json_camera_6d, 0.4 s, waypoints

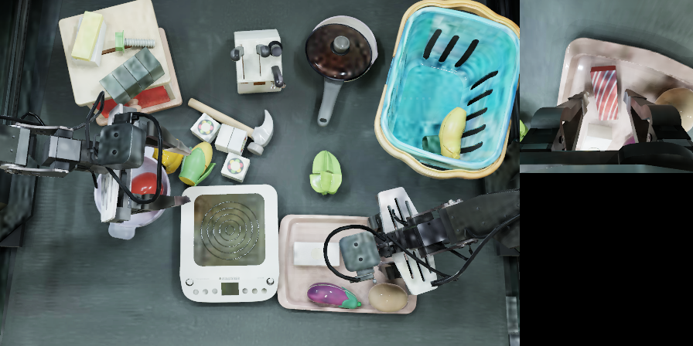R 188 124 829, -27 29 92, 26 94 -22, 39. L -109 3 725, 84 14 52, 1 -97 25, 61. Camera 851, -1 -23 -97
{"right": {"position": [0.188, 0.124, 0.829], "rotation": [0.927, -0.179, 0.331, 0.259, 0.941, -0.218], "gripper": 0.039}, "left": {"position": [-0.109, 0.003, 0.725], "rotation": [-0.543, 0.205, 0.815, 0.008, -0.968, 0.249], "gripper": 0.061}}

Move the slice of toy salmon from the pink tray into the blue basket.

{"right": {"position": [0.195, 0.124, 0.829], "rotation": [0.931, -0.192, 0.310, 0.267, 0.938, -0.221], "gripper": 0.023}, "left": {"position": [-0.109, 0.003, 0.725], "rotation": [-0.541, 0.205, 0.816, 0.008, -0.968, 0.249], "gripper": 0.061}}
